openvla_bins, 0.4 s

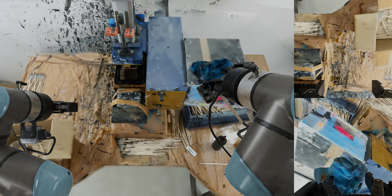R 176 -57 556, -17 -23 96, -85 53 -2, 61. L -277 30 650, 3 6 100, -100 0 3, 88. Camera 975, -1 -51 -86

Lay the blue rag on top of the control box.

143 97 180 128 100 146 61 128 128 128 128 128 128 255
